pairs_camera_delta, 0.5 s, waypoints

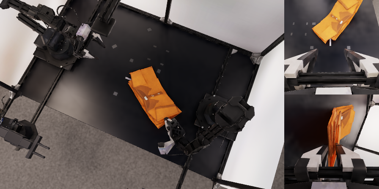R 123 130 1210, -43 -57 70, -26 -66 -70, 12. L -199 -200 1120, 70 46 55, -39 89 -25, 60. Camera 1281, 0 -25 -97

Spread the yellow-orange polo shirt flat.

R: position x=+3 y=+12 z=+25 rotation rx=+0.7 ry=+0.4 rz=-0.9 grip=-7 | L: position x=+0 y=+0 z=+0 rotation rx=+0.1 ry=+0.0 rz=+0.0
